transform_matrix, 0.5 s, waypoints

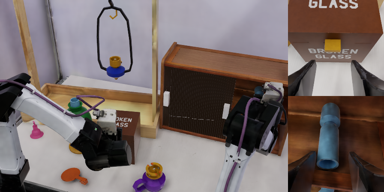R 526 -405 184, 99 9 6, 9 -100 0, 44. L 214 62 139, 95 16 -27, 17 -98 1, 45. Camera -545 -301 884, 79 26 -55, 31 -95 0
right matrix: -0.060 0.091 0.994 0.526 -0.002 -0.996 0.091 -0.405 0.998 0.004 0.060 0.184; gripper: 0.044
left matrix: 0.267 0.175 0.948 0.214 0.060 -0.985 0.165 0.062 0.962 0.013 -0.273 0.139; gripper: 0.045

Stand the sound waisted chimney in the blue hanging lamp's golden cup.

right matrix: -0.045 0.093 0.995 0.534 -0.001 -0.996 0.093 -0.401 0.999 0.003 0.045 0.179; gripper: 0.014
left matrix: 0.267 0.175 0.948 0.214 0.060 -0.985 0.165 0.062 0.962 0.012 -0.273 0.139
